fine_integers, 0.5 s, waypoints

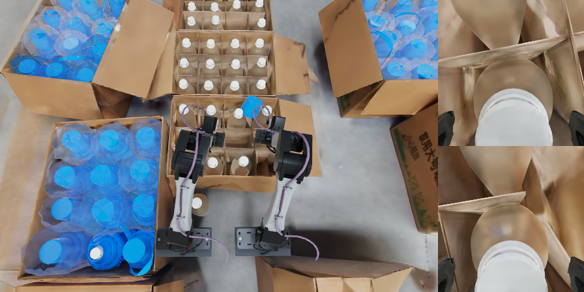R 463 -238 354, 42 -8 -90, -17 -99 1, 89. L 467 51 348, 42 -9 -90, -20 -98 0, 89. Camera 57 27 1388, 33 -1 -94, -1 -100 1
46258,-23781,35371,30108,-2493,6808,8902,46746,5117,34827,30077,-3046,6720,8878

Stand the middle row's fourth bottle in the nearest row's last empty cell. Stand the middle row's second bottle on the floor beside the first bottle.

46233,-23783,34910,30112,-2495,6784,1682,47045,4857,34504,30072,-3051,6849,1815
